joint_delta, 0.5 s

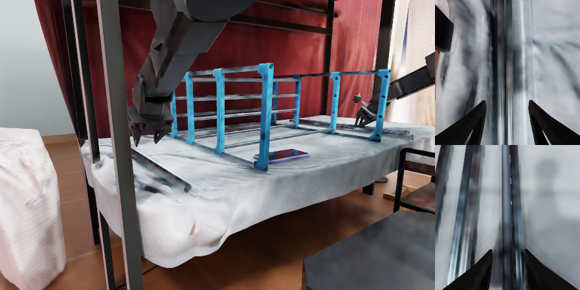R joints -46 58 70 -56 -78 7 27, 515 -510 18, 57 4 -82, 7 -100 0, 37. L joints 52 -67 -76 71 86 5 -33, 484 527 70, 52 2 -85, 5 -100 1, 50. Camera -186 717 210, 83 -51 -22, -52 -85 -1

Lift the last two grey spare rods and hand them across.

R474545483419496481556501 L489537463534384638515501
